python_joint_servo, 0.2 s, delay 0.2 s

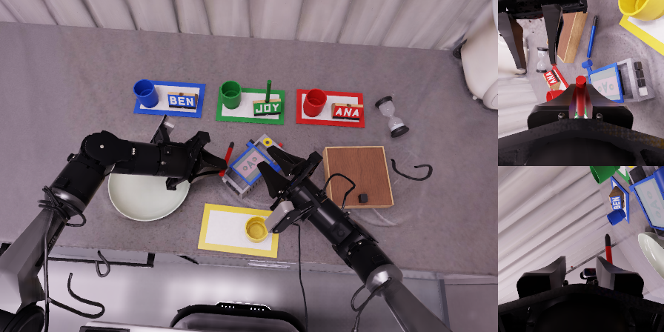R joints 20 93 -43 -36 -49 -32, 388 -57 179, 71 70 -4, -40 37 -84, 39. L joints -13 103 -82 -60 61 -13, 372 42 167, 16 -81 -56, -32 49 -81, 9. Camera 152 -26 762, 35 1 -94, 5 -100 1
right.servo_j([0.353, 1.621, -0.751, -0.620, -0.849, -0.561])
right.gripper.move(0.039)
left.servo_j([-0.221, 1.797, -1.428, -1.042, 1.064, -0.227])
left.gripper.move(0.009)

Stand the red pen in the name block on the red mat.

right.servo_j([0.325, 1.684, -0.743, -0.700, -0.982, -0.543])
right.gripper.move(0.040)
left.servo_j([-0.263, 1.813, -1.482, -1.107, 0.998, -0.348])
left.gripper.move(0.000)
